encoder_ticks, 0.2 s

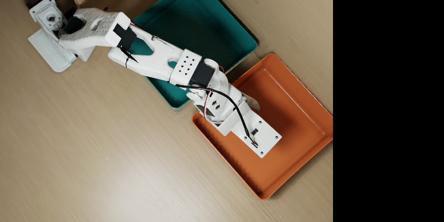R joints -23 47 -45 56 70, 322 142 49, 52 18 -84, 6 -98 -18, 43. Camera 354 -59 806, -17 14 -98, 64 76 0
1786,2582,1532,2682,2839,43

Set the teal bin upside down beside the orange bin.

1793,2382,1691,2690,2788,43
